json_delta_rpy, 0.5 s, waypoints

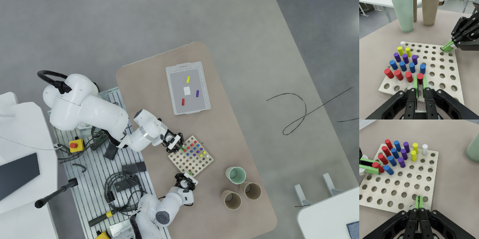R 421 -151 30, 55 34 -76, 53 -85 0, 0. L 435 -9 35, 46 -73 -50, -84 -54 0, 12. Camera 406 -19 1437, 5 13 -99, 94 -35 0

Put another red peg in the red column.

{"right": {"position": {"x": -2.3, "y": -1.2, "z": -2.9}, "rotation": {"roll": -0.3, "pitch": 0.4, "yaw": 0.0}}, "left": {"position": {"x": -1.0, "y": 1.3, "z": -6.8}, "rotation": {"roll": -0.1, "pitch": 0.0, "yaw": 0.0}, "grip": 0.00}}
